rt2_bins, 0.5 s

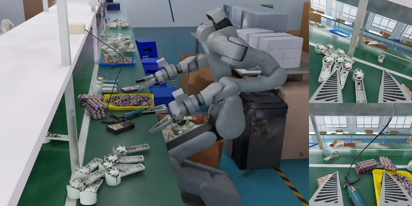R 221 -254 194, 94 1 -34, 2 -100 1, 119. L 211 272 180, 93 3 -37, 15 -95 29, 118. Base. Camera 345 1778 822, -10 -93 -34, -99 11 0

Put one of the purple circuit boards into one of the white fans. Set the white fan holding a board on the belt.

0 128 128 128 128 128 128 3 128 128 128 128 128 128 3 148 129 128
